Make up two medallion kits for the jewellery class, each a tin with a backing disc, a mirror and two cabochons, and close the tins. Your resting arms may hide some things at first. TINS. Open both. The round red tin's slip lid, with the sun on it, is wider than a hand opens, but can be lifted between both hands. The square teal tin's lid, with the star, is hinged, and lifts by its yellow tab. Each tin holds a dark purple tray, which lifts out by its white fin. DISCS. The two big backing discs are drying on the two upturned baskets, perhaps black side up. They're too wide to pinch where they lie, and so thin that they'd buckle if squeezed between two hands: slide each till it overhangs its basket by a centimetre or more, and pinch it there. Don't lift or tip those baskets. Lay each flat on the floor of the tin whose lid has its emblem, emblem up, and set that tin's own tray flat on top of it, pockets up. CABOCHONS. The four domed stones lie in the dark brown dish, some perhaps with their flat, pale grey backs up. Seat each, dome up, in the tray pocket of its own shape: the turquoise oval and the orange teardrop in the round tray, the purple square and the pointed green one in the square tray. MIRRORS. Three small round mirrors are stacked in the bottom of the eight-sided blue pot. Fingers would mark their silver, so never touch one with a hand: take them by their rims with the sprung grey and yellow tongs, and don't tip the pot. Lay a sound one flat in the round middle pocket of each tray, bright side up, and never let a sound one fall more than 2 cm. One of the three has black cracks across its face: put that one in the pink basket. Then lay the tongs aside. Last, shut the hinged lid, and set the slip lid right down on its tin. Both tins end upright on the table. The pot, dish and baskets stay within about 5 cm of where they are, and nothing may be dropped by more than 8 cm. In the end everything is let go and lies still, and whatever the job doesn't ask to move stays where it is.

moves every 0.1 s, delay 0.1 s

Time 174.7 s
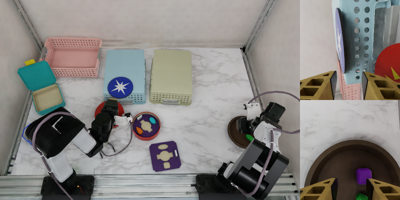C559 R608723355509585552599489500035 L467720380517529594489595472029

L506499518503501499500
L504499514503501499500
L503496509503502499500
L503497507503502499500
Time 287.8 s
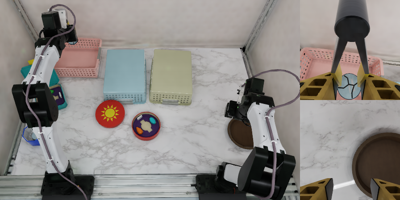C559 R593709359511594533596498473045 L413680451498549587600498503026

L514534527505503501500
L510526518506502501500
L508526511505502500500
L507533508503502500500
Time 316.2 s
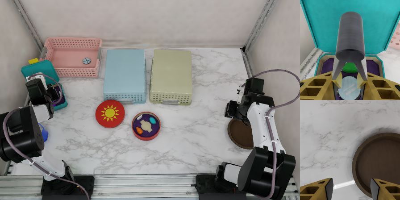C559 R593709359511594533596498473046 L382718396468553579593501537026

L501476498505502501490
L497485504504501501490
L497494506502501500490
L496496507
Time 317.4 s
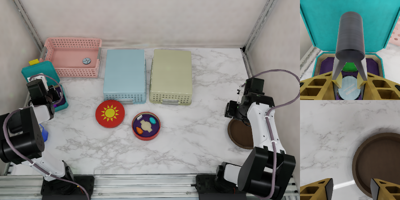C559 R593709359511594533596498473046 L383719396469554578593501536026

L499494503
L500494503
L500494503
L500494503
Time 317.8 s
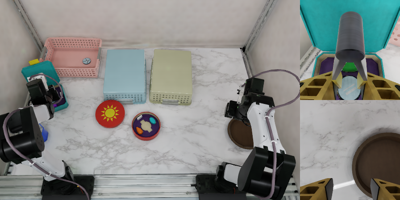C559 R593709359511594533596498473046 L383719396469555578593501536026

L500494503
L500494503
L500494503
L500494503
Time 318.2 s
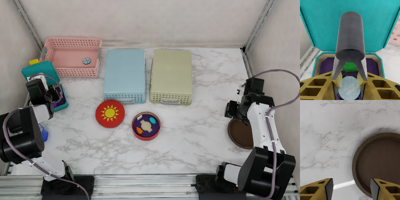C559 R593709359511594533596498473046 L383719396470555578593500536026

L500495502
L499495502
L499495502
L498495501
L498495501
L498495501
L499495502
L499495502
L499495502
L499495502
L499496501
L499496501
L498497501
L498497501
L498497501
L498497501
L498498501
L498499500
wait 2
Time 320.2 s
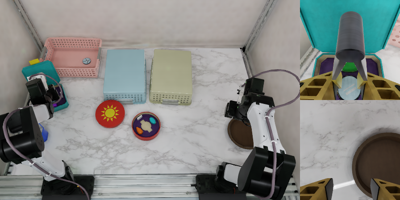C559 R593709359511594533596498473046 L383718397471554579594500535026

hold
hold
hold
L499503498
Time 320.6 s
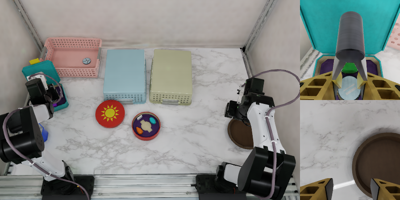C559 R593709359511594533596498473046 L383717397471552580594500535026

L500507496497499500490
L501508495496499499490
L501508495496499499490
L501508495496499499490
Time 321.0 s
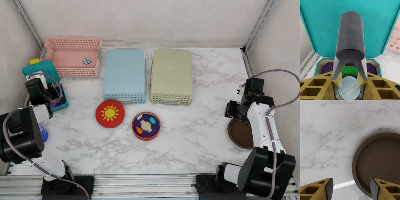C559 R593709359511594533596498473046 L383716398470551581594500535026

L501508495496499499504
L501508495496499499500
L501507496496499499490
L501505497
L500503498
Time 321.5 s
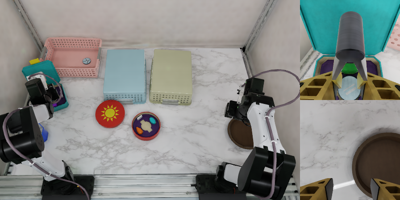C559 R593709359511594533596498473046 L383717397471553580594500535026

hold
hold
hold
hold
hold
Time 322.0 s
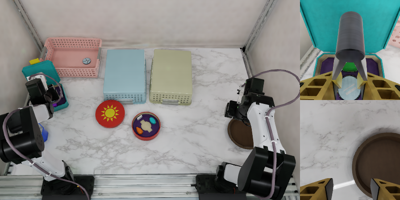C559 R593709359511594533596498473046 L383718396470555578594500535026

L499498501
L499498502
L499498502
L500498502501500501504
L500498502501500501490
L500498502501500501493
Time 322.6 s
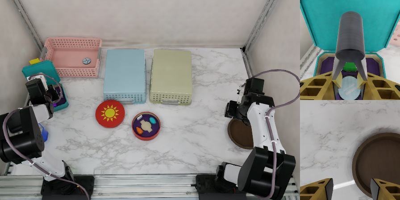C559 R593709359511594533596498473046 L383719396470555578593500536026

L499498501501500501493
L499498501501500500493
L499498502
L499498502
L500499503
L500499502
L500501502
L500501502
L501502502
L501501502
L500501502
L500501502
L500502502
L500501502
L500501502
L500501502
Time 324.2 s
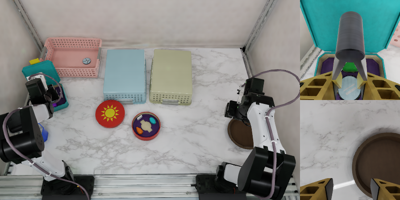C559 R593709359511594533596498473046 L383718396470555578593501536026

hold
hold
hold
hold
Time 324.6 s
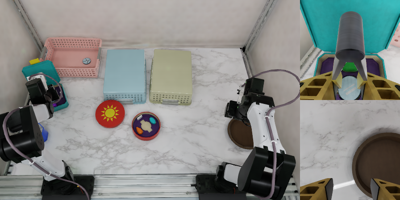C559 R593709359511594533596498473046 L383719397470555578593501536026

L500498501500500500506
L500497501
L500497501501500501508
L499497501
L499497501501500501514
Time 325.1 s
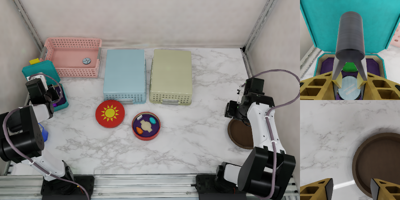C559 R593709359511594533596498473046 L383719397470555578593501536026

L499497501
L500498500500500500496
L500501498499500500489
L501503497498500500495
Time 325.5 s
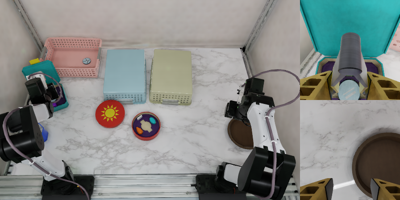C559 R593709359511594533596498473046 L382717398469552579593501536032

L501504497
L501500497
L501497497500500500500
L501492498501500500500
L500488498502500501500
L500482498503500501500
L500476499505500502500
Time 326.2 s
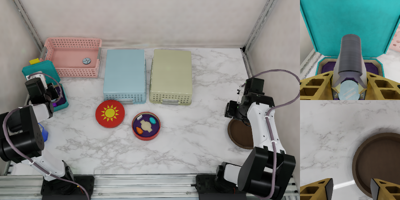C559 R593709359511594533596498473046 L382717398469552579593501536030

L502471496506500502500
L503470492505500502500
L503471485500499500500
L503474478494499498500
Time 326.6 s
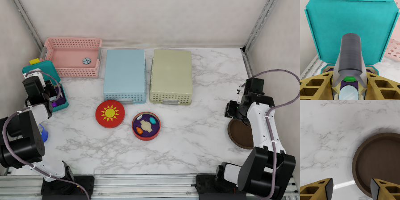C559 R593709359511594533596498473046 L382709398468546583593500536030

L496476462492496497500
L488475450492494497500
L485480437492491496500
L488486431492491496500
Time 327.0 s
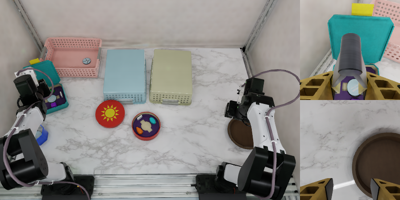C559 R593709359511594533596498473046 L379697388464547580591501541030

L498497430491492495500
L504506429490493494500
L509515429489494493500
L512518431490494492500
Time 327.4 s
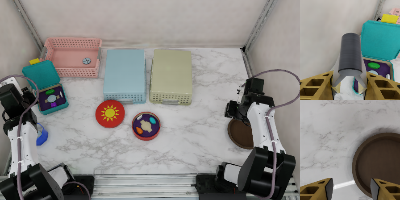C559 R593709359511594533596498473046 L373686369453546575585501553030

L514517441493495494500
L514516451496495496500
L513529470497499497500
L510540483497501497500
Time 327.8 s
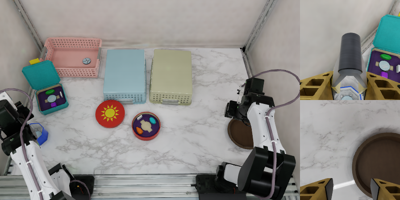C559 R593709359511594533596498473046 L373684351445545570579501562030

L509543492495503495500
L507532497497503497500
L505514501500503499500
L504508502501503500500
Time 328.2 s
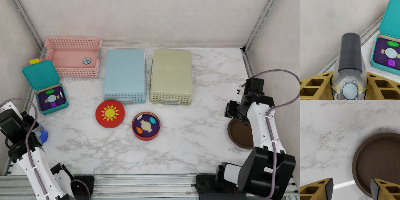C559 R593709359511594533596498473046 L375695347446551567578501562030

L503504502501503500500
L504504502501503500500
L504504502501503500500
L504504502501503500500
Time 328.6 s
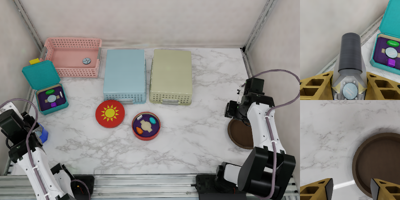C559 R593709359511594533596498473046 L375695347446551567578501562030

L503504501
L502502501
hold
hold
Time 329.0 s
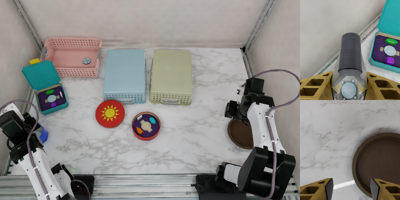C559 R593709359511594533596498473046 L376697347448551568580500561030

hold
hold
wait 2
L499513499
L498525498501499500500
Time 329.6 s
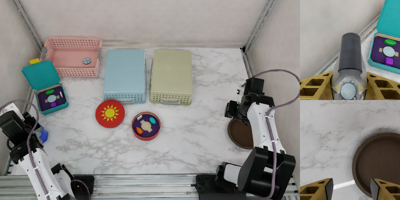C559 R593709359511594533596498473046 L376696348448550569580500560030

L498531498
L498527500
L497519504503500502500
L496520505503500503500
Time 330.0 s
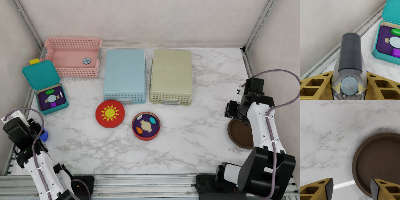C559 R593709359511594533596498473046 L376708346448552568579500561030

L497523504503500502500
L497526504
L497521504
L496513505502500502500
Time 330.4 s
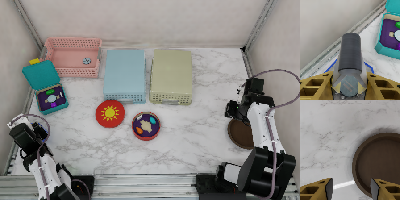C559 R593709359511594533596498473046 L376717346448551568579500561030

L498510503
L500513500
L501513498
L502513498497500498500
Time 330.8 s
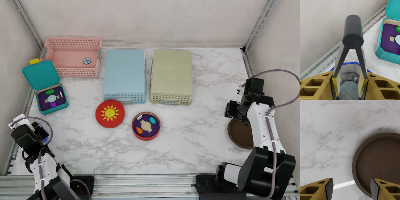C559 R593709359511594533596498473046 L375717348446546571579500561030

L503513497496500497500
L503513497496500497500
L503513496496500497500
L503513496496500497500
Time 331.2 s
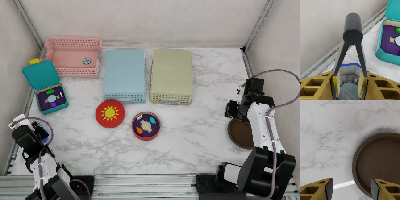C559 R593709359511594533596498473046 L375717348445545571579500561030

L503513496496500497500
L503512496496500497500
L504512496496500497500
L504512495496500496500
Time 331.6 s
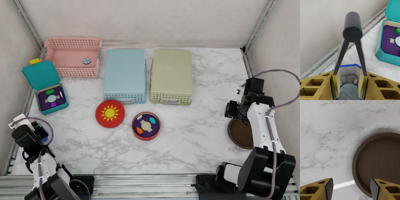C559 R593709359511594533596498473046 L374717348445544571579500561030

L504512495496500497500
L504512496496500497500
L504512496496500497500
L504501496499500499500
L504490496501500501500
L504493496502500502500
L504497496
L500498500
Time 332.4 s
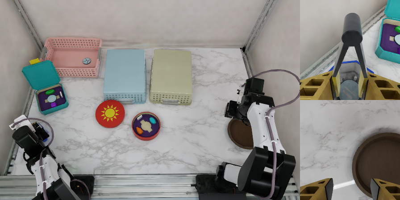C559 R593709359511594533596498473046 L376717347445544571580501561030

L498497502501500501500
L498497502
L499497502
L499497501
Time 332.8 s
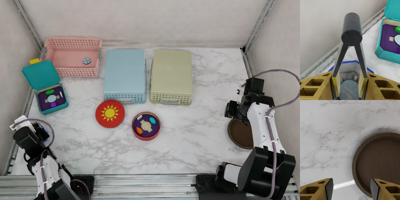C559 R593709359511594533596498473046 L376717347445544571580501561030

L499497501
L499497501
L499497501
L499497501
L499497501
L499497501
L499497501
L499497501
L499497501
L499497501
L499497501
L499497501
L499497501
L499498501
L499498501
L499498501
L499498501
L499498501
L500498501
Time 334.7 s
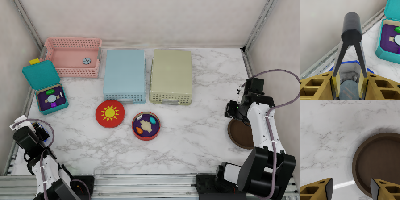C559 R593709359511594533596498473046 L375717347445544571580501561030

L500498500
L500498500
L500498500
L496498505499500498500
L493498509497500497500
L493498508497500497500
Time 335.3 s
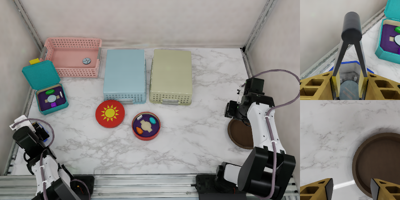C559 R593709359511594533596498473046 L375717348446545571580501561030

L495498505
L499498502
hold
L499497501
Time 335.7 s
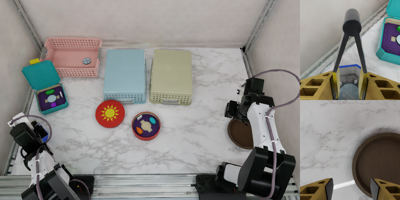C559 R593709359511594533596498473046 L374718349447548570580500561030

L499497501
L499497501
L499497501
L499498501
L499498501
L499498501
L499497501
L499497501
L499497501
L500498501
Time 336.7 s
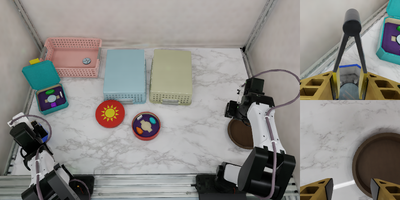C559 R593709359511594533596498473046 L374718349447548570580500561030

L500498501
L500498501
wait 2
L497499505499500499500
L493500508498500498500
L493497508
L496497505
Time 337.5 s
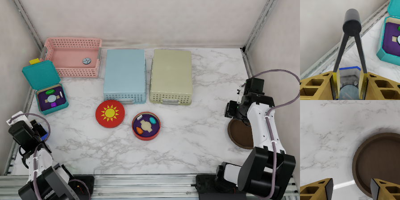C559 R593709359511594533596498473046 L373718350448551569580500561030

hold
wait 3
L498500504500500499500
L494502506498500498500
L494502506
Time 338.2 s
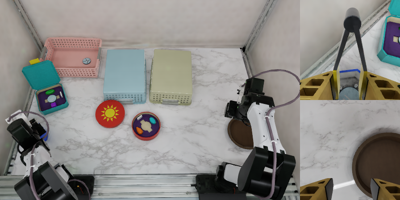C559 R593709359511594533596498473046 L372719351448552568580500561030

L496498505
L499500502
hold
hold
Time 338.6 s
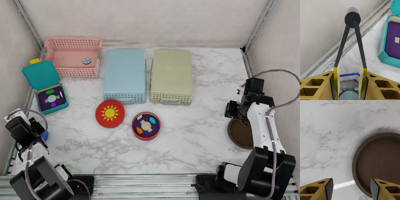C559 R593709359511594533596498473046 L371719352449554567580500561030

L498501504499500499500
L495503507498500498500
L495503506
L496502503
hold
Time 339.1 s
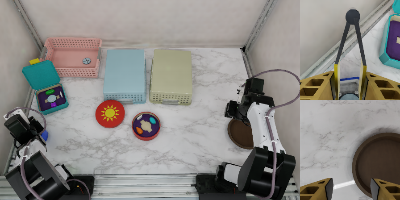C559 R593709359511594533596498473046 L370720354450556566580500561030

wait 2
L501495498502500502500
L503490496504500504500
L506483494507500506500
L509479491509500508500
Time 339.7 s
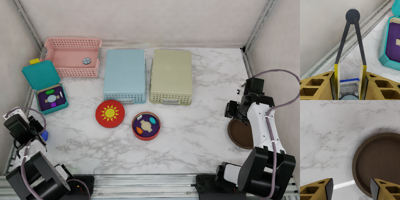C559 R593709359511594533596498473046 L369718354449554567580500561030

L511478488510500509500
L511479486511500510500
L512477486513500511500
L512476486514500512500
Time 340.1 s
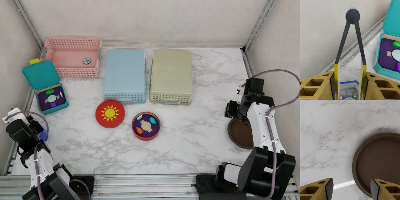C559 R593709359511594533596498473046 L372708351444539573579501561030

L511472489512500511494
L508470492510500509494
L505484495504500504495
L502499496
